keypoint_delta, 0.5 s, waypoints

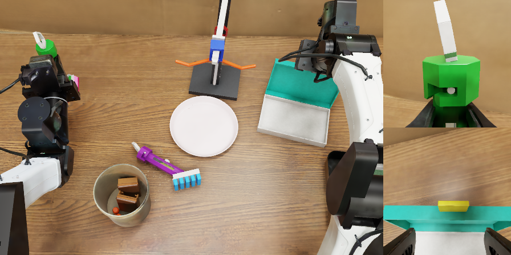R 308 680 530, 14 82 55, 97 0 -25, 59. L -297 625 479, -19 -7 98, 98 -1 19, 24. Camera 867, 1 89 46, 100 -1 0

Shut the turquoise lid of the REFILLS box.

R509534523495502499503501497 L500500500476500495524500505
